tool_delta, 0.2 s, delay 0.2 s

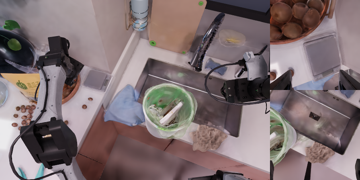R 325 526 265, -4 89 45, 99 -2 12, 98. L -285 672 422, -11 91 41, 50 -30 81, 56. Camera 842, -2 89 45, 100 2 0

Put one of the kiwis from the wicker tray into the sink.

L526501536501502476499
